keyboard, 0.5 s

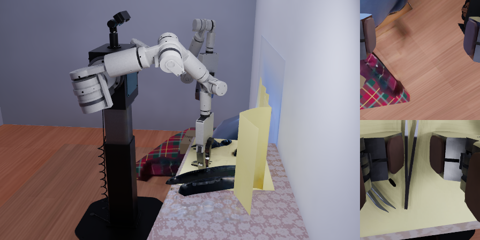R 122 858 1639, 0 100 1, -42 1 -91, 39. L 156 648 2202, -8 100 -3, -71 -8 -70, 102. Camera 866, 0 34 94, 100 0 0

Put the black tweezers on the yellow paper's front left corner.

R> a2 s5
